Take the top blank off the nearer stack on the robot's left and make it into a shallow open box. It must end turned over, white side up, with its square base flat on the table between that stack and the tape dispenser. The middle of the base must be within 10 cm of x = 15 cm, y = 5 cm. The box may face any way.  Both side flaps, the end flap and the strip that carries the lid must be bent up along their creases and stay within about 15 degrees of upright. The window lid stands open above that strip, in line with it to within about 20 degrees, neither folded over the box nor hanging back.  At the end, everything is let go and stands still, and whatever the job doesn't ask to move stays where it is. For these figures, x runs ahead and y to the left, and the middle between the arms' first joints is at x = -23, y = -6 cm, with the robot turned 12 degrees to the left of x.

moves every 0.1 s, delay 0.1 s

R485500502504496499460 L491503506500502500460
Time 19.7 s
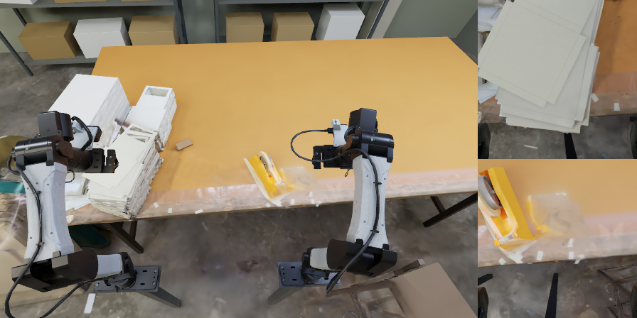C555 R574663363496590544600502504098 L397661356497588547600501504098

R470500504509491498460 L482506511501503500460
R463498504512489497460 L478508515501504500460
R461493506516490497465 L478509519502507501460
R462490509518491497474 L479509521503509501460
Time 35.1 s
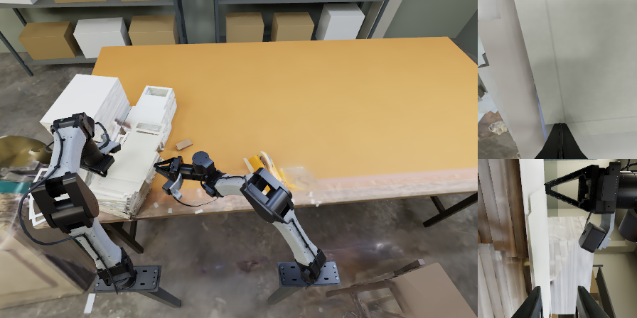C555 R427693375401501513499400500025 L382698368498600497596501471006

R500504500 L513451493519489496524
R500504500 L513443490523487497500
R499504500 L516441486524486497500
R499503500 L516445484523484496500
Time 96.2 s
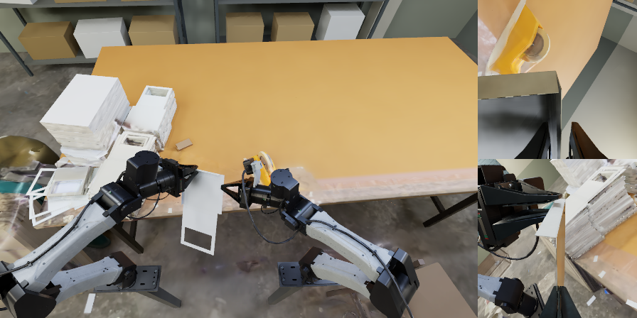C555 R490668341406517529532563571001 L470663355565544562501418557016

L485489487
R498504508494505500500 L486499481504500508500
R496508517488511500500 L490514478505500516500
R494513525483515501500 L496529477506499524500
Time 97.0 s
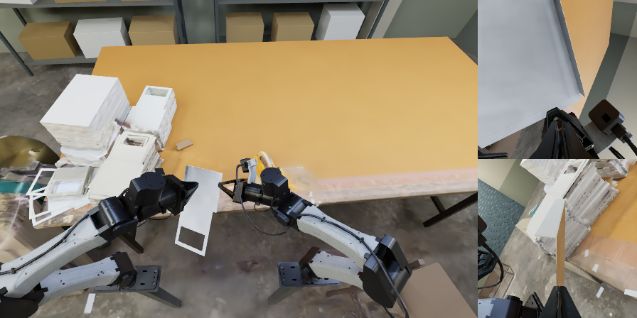C555 R487676349411526537542577549001 L471667342558548565524413543002

R493508531483521504500 L485535490511493530500
R493512532482521504500 L483537495511493531500
R493515532482521504500 L482539499512493531500
R493518531482521504500 L480541505512494531500
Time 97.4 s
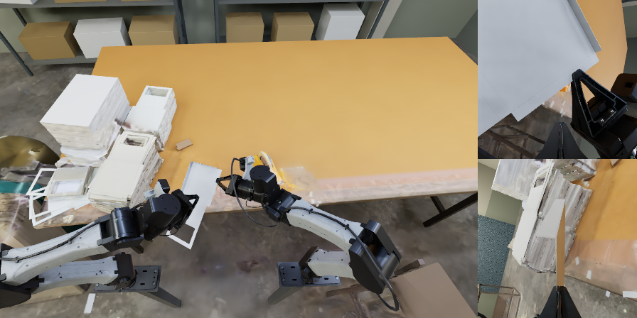C555 R485684356418534546548584524001 L471675336546553571544417533000

R493520530483521504500 L480543509512495531500
R492521529484520504500 L480543515512496530500
R492523529484520504500 L483540518513497528500
R494514523489515504500 L487527515510498520500
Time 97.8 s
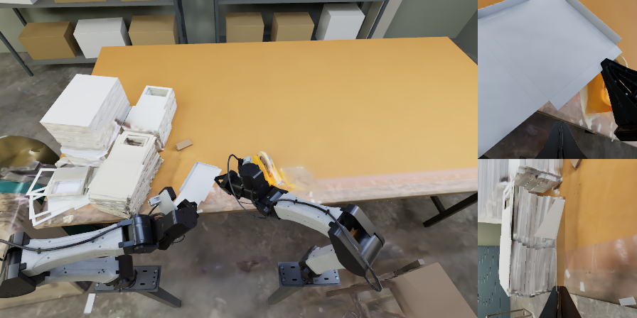C555 R483694364427543552550587498001 L468690337527557578567431527000

R495514521490514503500 L488525518510498518500
R495513520491514503500 L489524521510498517500
R494515522491514503500 L488529523509498518500
R495516520491513502500 L488527522508498517500
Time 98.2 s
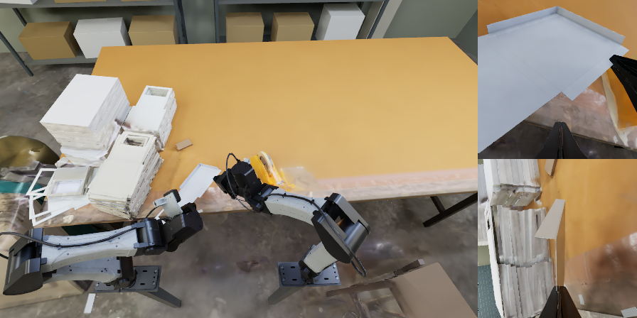C555 R481702369432549554547586480001 L465701342518554582579442521000

R497513517493511501500 L491519520507499513500
R498508515495510501500 L493513518506499510500
R499506514497509500500 L494511515505499509500
R499505512497508500500 L493509513504499508500
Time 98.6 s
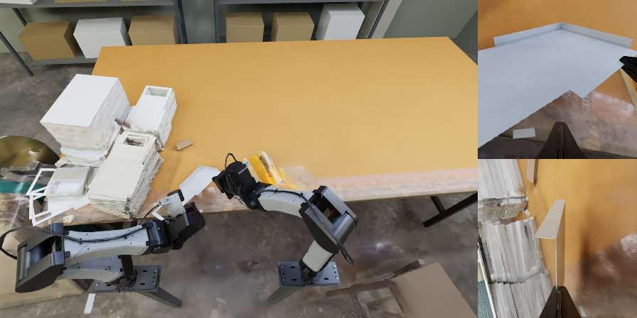C555 R479708372436554555543584468001 L463708347512551585585451518000

R499504512498507499500 L493509510503498507500
R500503511499506499500 L492509509503498507500
R500503510499506499500 L492510508502498507500
R500504510499506499500 L491510508502498507500
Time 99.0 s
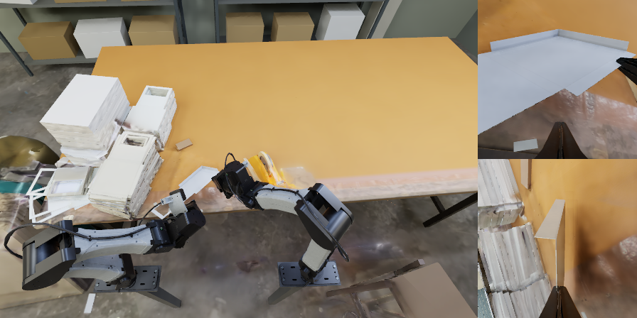C555 R479710374437555555541584464001 L463710349511549587587453515000

R500504510499505499500 L491510508502497507500
R500502509500505498500 L492507506501497506500
R500499508501504498500 L492506505500497505500
R500498507501504498500 L491504504500497504500
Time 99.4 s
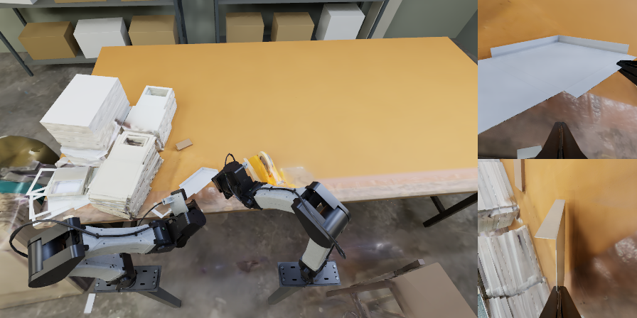C555 R478712374438556555540583461001 L463712351509548587588456515000

R501498507501503498500 L491504503500497504500
R501499507501503498500 L492505502499498505500
R501499507501503498500 L491505502499498505500
R501500505501503498500 L492506501499498505500
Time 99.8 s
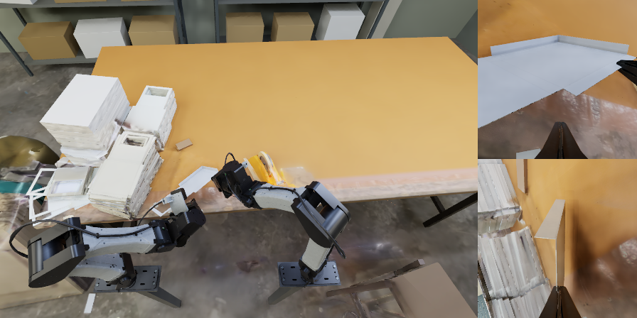C555 R478711375438556556540583461001 L463712351509547588588456515000

R502502502500502498500 L494505500499498504500
R503504500 L496504499499499503500
R503504500 L498502499
R501502499
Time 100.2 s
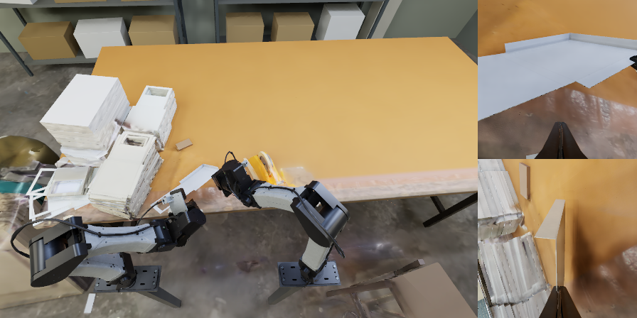C555 R479711376441556558540583461001 L461713351506548588590459516000

hold
hold
hold
hold
